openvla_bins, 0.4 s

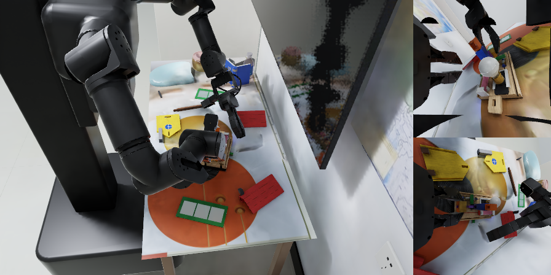R 31 82 1294, 10 23 97, 98 13 -13, 36. L 140 -12 1309, 32 92 -20, 47 3 88, 22. Camera 1032, 0 -70 -71

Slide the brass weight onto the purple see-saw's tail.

128 130 129 143 130 126 0 128 128 128 128 128 128 53
